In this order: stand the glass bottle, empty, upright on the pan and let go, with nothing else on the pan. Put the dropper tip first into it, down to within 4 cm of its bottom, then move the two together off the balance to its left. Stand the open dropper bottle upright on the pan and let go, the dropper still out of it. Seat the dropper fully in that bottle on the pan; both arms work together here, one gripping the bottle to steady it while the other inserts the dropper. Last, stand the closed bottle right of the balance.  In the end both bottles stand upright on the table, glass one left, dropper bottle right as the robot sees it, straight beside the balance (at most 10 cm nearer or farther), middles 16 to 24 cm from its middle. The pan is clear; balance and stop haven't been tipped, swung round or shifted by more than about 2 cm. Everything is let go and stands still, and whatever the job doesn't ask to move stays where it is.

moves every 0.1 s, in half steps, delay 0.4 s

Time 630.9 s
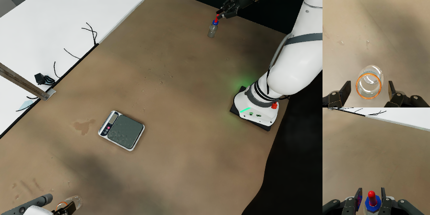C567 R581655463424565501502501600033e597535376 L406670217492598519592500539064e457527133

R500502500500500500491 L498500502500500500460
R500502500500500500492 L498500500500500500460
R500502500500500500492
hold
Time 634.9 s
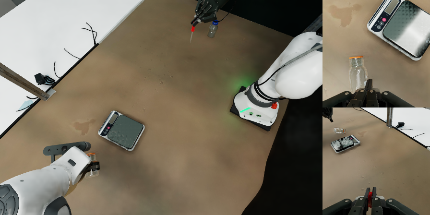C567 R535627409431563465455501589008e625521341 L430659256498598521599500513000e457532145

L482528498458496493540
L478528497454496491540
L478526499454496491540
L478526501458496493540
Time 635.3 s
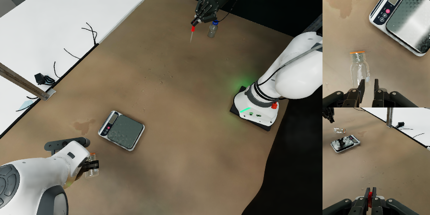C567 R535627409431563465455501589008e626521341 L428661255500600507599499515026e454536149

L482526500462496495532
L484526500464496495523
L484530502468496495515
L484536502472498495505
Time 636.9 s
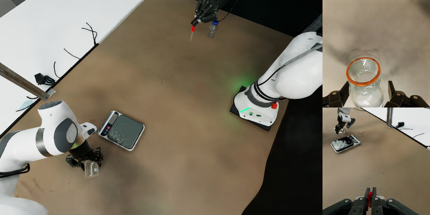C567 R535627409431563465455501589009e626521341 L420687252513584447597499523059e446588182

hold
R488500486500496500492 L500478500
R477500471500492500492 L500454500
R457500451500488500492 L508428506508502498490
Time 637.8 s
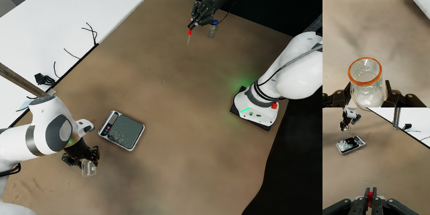C567 R528626399435563458447502585009e625521340 L421674254512586451598498520058e447577178

R424500422500482500491 L543498545550516493490
R422500422500482500491 L545502545550516493490
R424500422500480502491 L545504547552516493490
R424500420500480502491 L545502545552516493490
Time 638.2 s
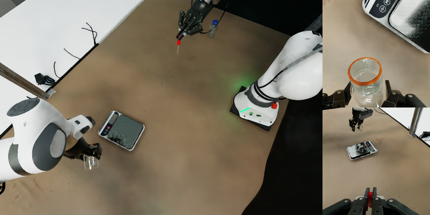C567 R513625381441563449435501576010e621521340 L428668264512597480599489507058e447557168

R422498420500482502491 L543502545550516493490
R422498420500480500491 L543500547550518491490
R422498420500480500491 L543502549552518491490
R422500420500480500491 L543502551552516491490
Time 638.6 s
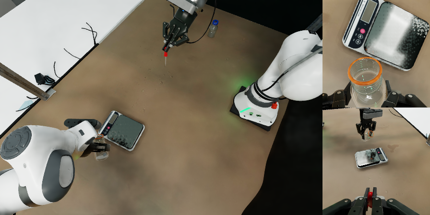C567 R498625363450563440424501565010e613521341 L437668275515598516599486490058e445549160

R424500422500482502491 L543504551552516491490
R426498420500480502491 L545500551552516491490
R436498432498484500491 L539504549548516493490
R446500444498486500491 L537510545546516493490
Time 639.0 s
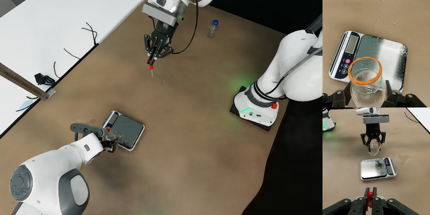C567 R483624346459563434415500553010e601522340 L445668285523585548596489472058e435553156

R461500465500492500491 L527516537534510495490
R471498473500494500491 L515520526524506495490
R481500481500496500491 L506518512510504498490
R484504486500496500491 L504510508
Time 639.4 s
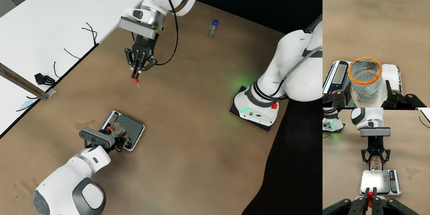C567 R471624332467563429409500542010e591524339 L453670294533566568591496460058e421570156

R490504494 L498510502
R494502498 L498510500
L498510500
L498510500
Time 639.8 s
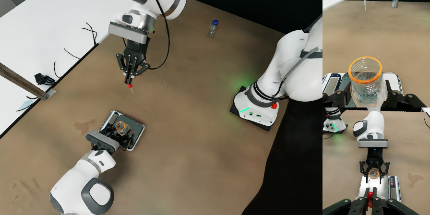C567 R466624326470563428408500538010e586526339 L456673298537554575590500456058e413588155

L498510500
L498510500
L498510500
L498510500
L498510500
L498510500
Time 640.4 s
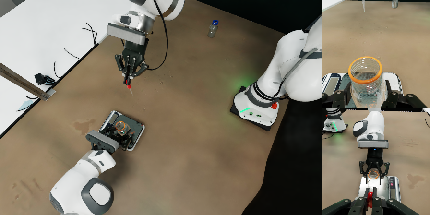C567 R465624326471563428407500538010e585526339 L456673298537554575590500456058e413588155

L498510500498500500526
L498510500498500500526
L498510500498500500526
L500504504500500500519
L494494486500500500510
L485494466
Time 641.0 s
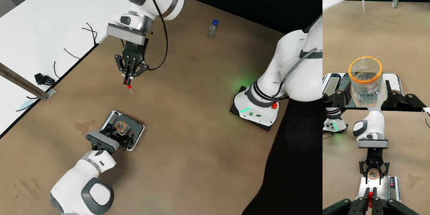C567 R465624326471563428407500538010e585526339 L456674298537555575590500455065e413588155

L477486447490496504500
L482476441482492505500
R493500480 L493464454474488509500
R485500462 L501466462472488509500
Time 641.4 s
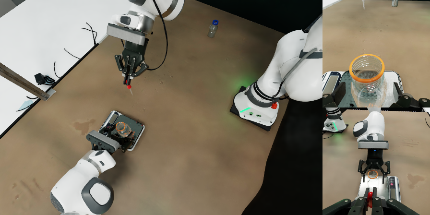C567 R465624326471563428407500538010e585526339 L455675296537555575590500456084e414584154

R472502431 L497474462468488509500
R466504419 L495476460466486509500
R462502411 L495470462464484511500
R462502413 L501464464464484513500
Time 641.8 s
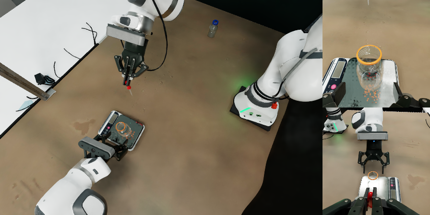C567 R464624322471562427407500537010e584527338 L453668286529568567593498462084e422565151

R466504423 L501466466462484513500
R470508429 L495468466462482511500
R479516455 L495472472466484511500
R487520476 L495476474470488511500
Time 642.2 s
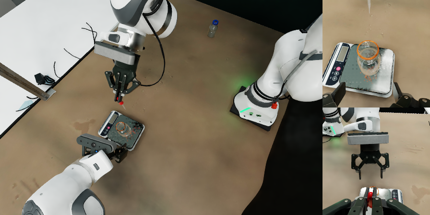C567 R457624304471563428407500537010e581528334 L453662278518585550596496472084e443544152

R496536496 L493484478478490507500
R498546500 L494486486484492506500
R500562500 L494492488490496504500
R498570500 L498494490492496504500
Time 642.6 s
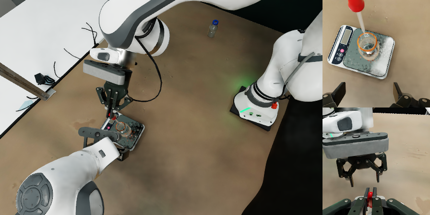C567 R453627293471563428407500537010e577530331 L453656272507595529599498483084e460535150

R498572500 L496496494
R498572500 L496498496
R498554500 L496500498
R498540500 L496502498
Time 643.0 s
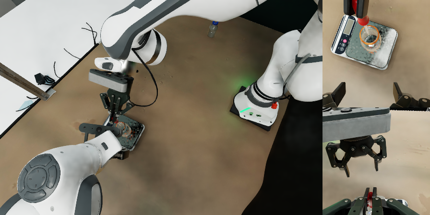C567 R453639293471563428407500537010e571533331 L453653270504598521599499487084e462534150

R498522500
R498518500
R498508500
R498504500
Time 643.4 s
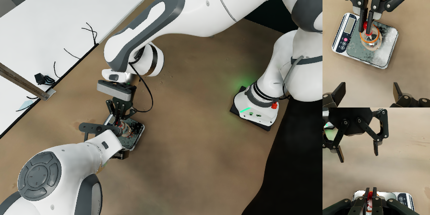C567 R453651293471563428407500537010e566537331 L452653270503598520599500488084e463534150

R498504500
R498504500
hold
hold
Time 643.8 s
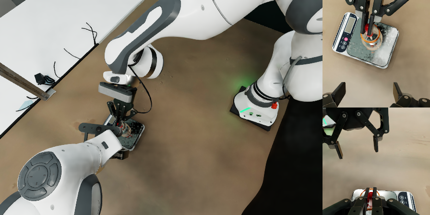C567 R453654293471563428407500537009e564538331 L452653269503598520599500488084e463534150

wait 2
R500502502500500500533
R500504502500500500532
R500504502500500500531
R500498500500500500521
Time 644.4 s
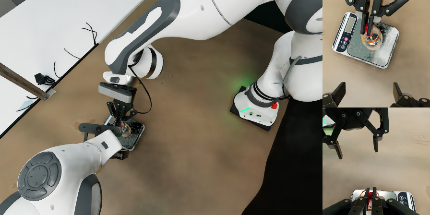C567 R453654293471562428407500538009e564538331 L452653269503598520599500488084e463534150

R506478516500500500511
R517468534
R542460567500504500500 L504510518
R560460586498508500500 L505520536
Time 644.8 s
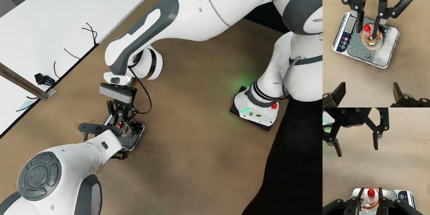C567 R452655293471563428407500537039e565538332 L452653269503598520599500488084e463534150

R581476596500514500500 L508534566
R589488597500518500500 L508540578
R595500595500522500500 L508534580
R595500593500522500500 L508528576
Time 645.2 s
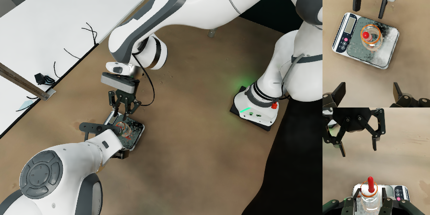C567 R457649303468563429408499540041e570534334 L453654271503598520599500488084e462535152

R593500595500522500540 L504514560
R593500593500522500540 L503508546
R593500595498522502540 L501502530500500500460
R593500595500522502537 L499500522500500500460
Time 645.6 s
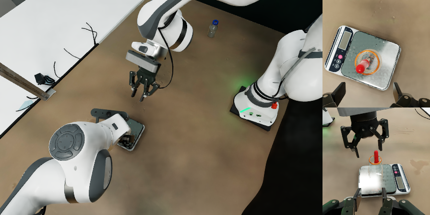C567 R474647324459563434415500553041e585526338 L455662286503598520599500488084e460545164

R593500593500520500527 L500500510500500500460
R594500591500520500517 L500498504500500500460
R591500593498522500507 L500498500500500500460
R593502593498522500500 L500498500500500500460
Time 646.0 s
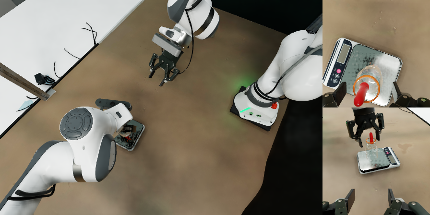C567 R493647345448563442426500567068e600522339 L456664295503598520599500488077e460552170

R593500593500520500500 L500498500500500498460
R591500593500520502500 L500498500500500498460
R592500591498520502500 L498488498500500498460
R592502591498520500500 L500476498
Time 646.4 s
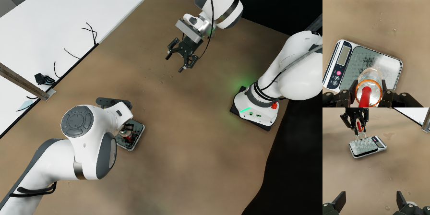C567 R512648366438563452439500579091e613521340 L456665295503598520599500488045e460553171

R591500593500520500500 L490472484
R589500593500522500500 L481476471
R591502593498522500500 L461488451
R589504593498520500500 L454492441
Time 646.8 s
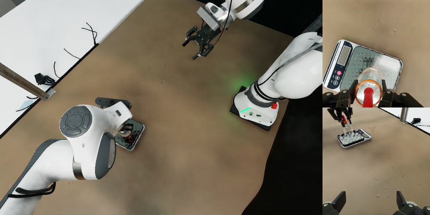C567 R534648389431563465454499589091e620521340 L455663295503598521599500488045e459552169

R587504594498520502500 L446496426
R587504594498520502500 L442498420
R589504595500520500500 L440500418
R587502596500520500500 L440500420
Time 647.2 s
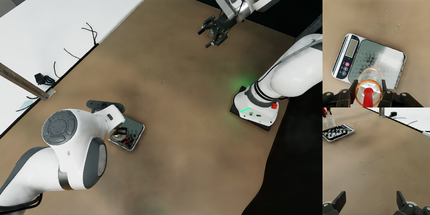C567 R553648410426563478471499596091e621521343 L448660287503598520599499488045e458546164

R585502594500520502500 L446504424
R585506594498520502500 L448506429
R585520594498518500500 L458518443
R583530594500514500500 L465526455
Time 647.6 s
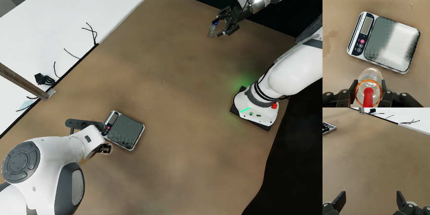C567 R570649428423563489485499599091e617523351 L436660272503598520599499488045e455539155

R572544582500508502500 L483536476
R560548570 L490538486
R541540549 L496534498
R527528535 L496528500
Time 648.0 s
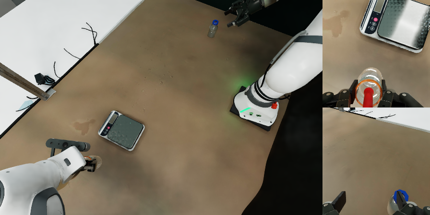C567 R589652448423563500500499600091e611528365 L425662258503598520599499488045e453535148

R513512520 L498518502
R512510512 L500514502
R506506506 L500506502
hold
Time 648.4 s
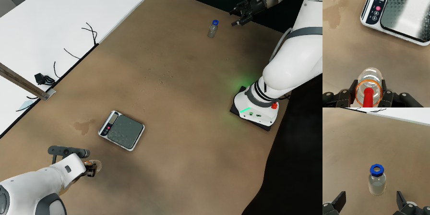C567 R601662461422563502502500600091e606539383 L423670255504598520599499488045e450537149

hold
hold
hold
hold
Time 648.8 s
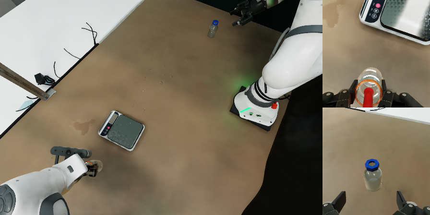C567 R602663463422563502502500600091e606541387 L423672255504598520599499488045e450538150

R484512500 L500502500
R468524499 L500504500
R446546501 L500504500500500500523
R436556502 L500504502500500500523
R434556502 L500502502500500500523
R440550502 L500502502500500500516
R456536503 L498488502500500500507
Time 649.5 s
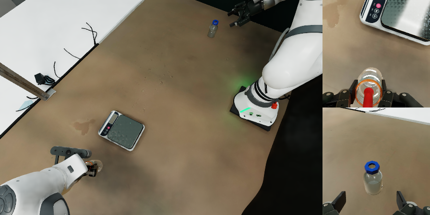C567 R598666463422562502502500600091e604542387 L423672255504598520599499488045e450538150

R468528501 L498472500
R482516502500502500460 L500464498
R486514502500502500460 L504466496
R494508502500500498460 L504478496
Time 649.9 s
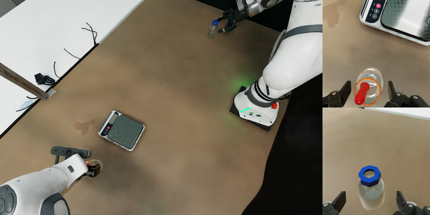C567 R583677463422562501502500600091e599546390 L423672256503598521599499488068e450538150

R498504500500500498460 L502486496
R500500502500500500460e508496498 L502492496
R502500500500500500460 L504498498
R502500498500500500460 L504500498
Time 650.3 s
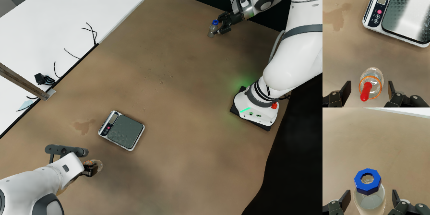C567 R580680463422562502503500600066e597548391 L423665256503598521599500488068e452536148

R500502498500500498460
hold
hold
hold
